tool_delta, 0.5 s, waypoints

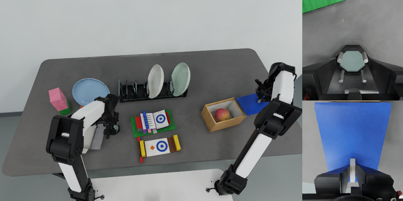R 571 767 506, 19 98 5, -28 1 96, 10. L -204 863 393, 0 100 -1, -4 -1 -100, 58. Camera 878, 0 83 55, 100 1 0

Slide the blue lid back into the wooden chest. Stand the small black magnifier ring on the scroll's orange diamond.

R500500498499500500490 L500500500500500500485
